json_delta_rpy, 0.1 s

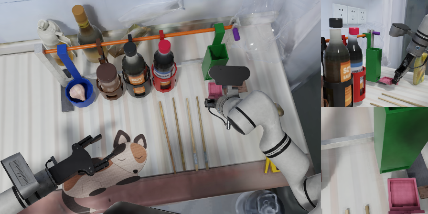R 465 -104 48, 41 9 -91, 20 -98 0, 9. L 234 180 157, 72 -65 -26, -66 -75 5, 54. Camera 137 6 892, 31 7 -95, 21 -98 0

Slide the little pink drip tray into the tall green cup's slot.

{"right": {"position": {"x": 3.0, "y": 0.7, "z": -0.4}, "grip": 0.00}, "left": {"grip": 0.87}}
